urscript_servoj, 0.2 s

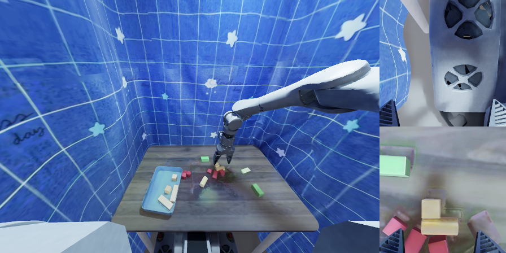R joints 36 -33 -135 -83 157 -42 -38, 388 -183 79, 7 1 -100, 11 -99 0, 89. L joints 117 0 0 -106 -1 55 1, -89 241 -283, 7 2 -100, 1 -100 -2, 119. Base. Camera -121 23 648, 87 1 -49, 0 -100 -1
servoj([0.6337, -0.5742, -2.3506, -1.4547, 2.7468, -0.7311, -0.6629]) # right
rq_move(65) # right
servoj([2.0421, 0.0083, -0.0071, -1.8489, -0.0126, 0.9573, 0.0209]) # left
rq_move(2) # left
set_base([0.000, 0.000, 0.0000])

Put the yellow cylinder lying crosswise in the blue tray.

servoj([0.6319, -0.5729, -2.3505, -1.4511, 2.7474, -0.7367, -0.6644]) # right
rq_move(62) # right
set_base([0.000, 0.000, 0.0004])
